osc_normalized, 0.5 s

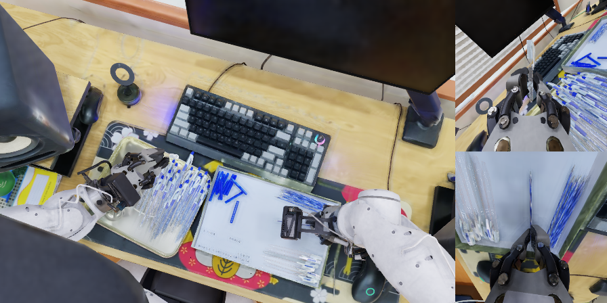R 344 -284 12, -5 27 -96, 98 18 0, 0. L 373 96 108, 77 -64 9, -50 -67 -55, 8. Camera 205 -112 958, 25 8 -96, 31 -95 0

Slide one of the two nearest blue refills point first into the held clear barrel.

[-0.018, 0.092, 0.004, -0.026, -0.003, 0.004, 1.00, 0.000, 0.000, 0.000, 0.000, 0.000, 0.000, 1.00]
